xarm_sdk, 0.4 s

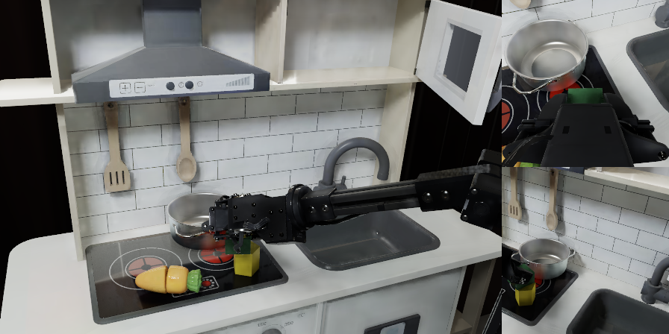R 326 99 67, 74 -30 -60, -38 -92 -1, 36. Camera -201 334 410, 83 -40 -38, -42 -91 3
arm.set_servo_cartesian([325.6, 98.8, 67.5, -179.5, -52.8, -23.0])
arm.set_gripper_position(592)

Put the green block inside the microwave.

arm.set_servo_cartesian([307.8, 87.5, 101.1, -180.0, -52.4, -23.5])
arm.set_gripper_position(0)
